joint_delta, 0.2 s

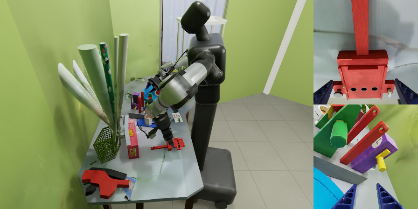R joints -19 -53 38 -80 29 -44 -73, 388 -123 129, 35 91 -23, 70 -9 71, 29. L joints -55 85 -93 -119 84 51 25, 132 302 44, -27 -10 -96, 34 -94 0, 87. Camera 58 1124 886, 17 -81 -57, -98 -20 0

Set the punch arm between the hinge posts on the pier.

R500500500500500500500501 L512484493513486489493501
